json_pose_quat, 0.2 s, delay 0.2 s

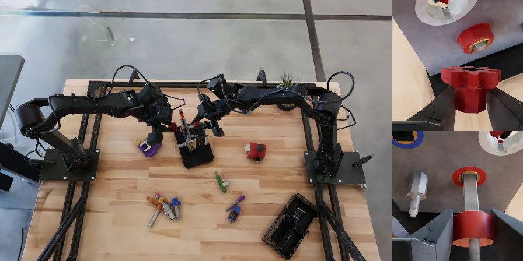R 143 21 87, -26 74 -62, 94 34 2, 26. L 132 118 86, -4 -62 -78, -100 5 1, 20. Camera -300 14 1030, 41 1 -91, 1 -100 0
{"right": {"position": [0.143, 0.021, 0.087], "rotation": [0.351, -0.514, -0.740, -0.255], "gripper": 0.026}, "left": {"position": [0.132, 0.118, 0.086], "rotation": [0.241, 0.650, -0.685, 0.223], "gripper": 0.020}}

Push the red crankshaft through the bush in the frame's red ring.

{"right": {"position": [0.147, 0.013, 0.088], "rotation": [0.351, -0.518, -0.737, -0.255], "gripper": 0.000}, "left": {"rotation": [0.233, 0.656, -0.686, 0.211], "gripper": 0.000}}
